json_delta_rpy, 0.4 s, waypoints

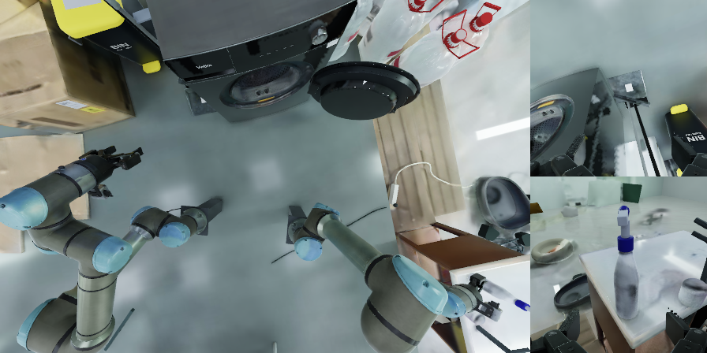R -85 -998 658, -10 -87 -48, -99 14 -3, 88. L 371 369 819, 47 1 -88, 1 100 2, 88. Camera 367 -127 1426, -8 5 -100, 8 -100 -5

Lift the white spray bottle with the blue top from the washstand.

{"right": {"position": {"x": -22.0, "y": -73.3, "z": -48.8}, "rotation": {"roll": -0.4, "pitch": 1.1, "yaw": 0.0}}}
